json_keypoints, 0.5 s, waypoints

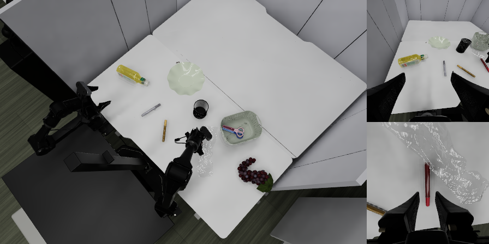R 308 -166 57, -2 -1 -100, -11 -99 1, 34. L 100 308 250, 85 -2 -53, 0 -100 3, 100. Camera 77 -315 1392, 20 21 -96, 75 -66 1
{"right": {"points": [310.4, -164.4, 176.5, 311.1, -138.9, 56.2, 305.3, -192.7, 56.9]}, "left": {"points": [-1.4, 310.7, 313.6, 99.9, 248.5, 251.6, 100.2, 368.2, 247.6]}}

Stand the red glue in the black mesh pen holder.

{"right": {"points": [316.8, -164.2, 154.5, 316.8, -137.9, 34.2, 310.9, -192.9, 34.9]}, "left": {"points": [-1.4, 310.7, 313.8, 99.9, 248.3, 251.8, 100.2, 368.1, 247.7]}}
